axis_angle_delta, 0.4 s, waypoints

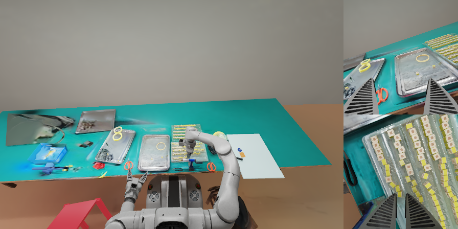R 541 -147 35, -5 -1 -100, 94 -35 -4, 20. L 360 259 165, 93 0 -38, -12 -95 -29, 119. Camera -109 -16 1240, 70 1 -71, -1 -100 -3

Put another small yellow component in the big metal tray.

right position: -0.2 0.2 -0.1; rotation: 0.48 0.87 -0.13 0.6; gripper: 0.8
left gripper: 11.9
